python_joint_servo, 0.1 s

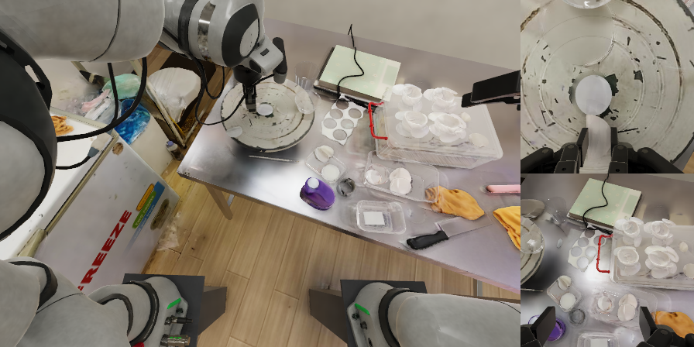R joints -6 -63 -6 -158 1 124 -9, 350 -365 398, 49 1 -87, -3 -100 -4, 89. L joints -31 15 7 -115 -3 131 63, 550 56 163, 1 -2 -100, -100 -9 -1, 28. Camera 74 9 701, 42 2 -91, 3 -100 -1
right.servo_j([-0.112, -1.103, -0.112, -2.766, 0.014, 2.159, -0.152])
right.gripper.move(0.089)
left.servo_j([-0.538, 0.264, 0.128, -2.001, -0.049, 2.283, 1.092])
left.gripper.move(0.028)

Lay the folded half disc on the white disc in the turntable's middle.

left.servo_j([-0.578, 0.350, 0.120, -1.864, -0.036, 2.207, 0.960])
left.gripper.move(0.000)
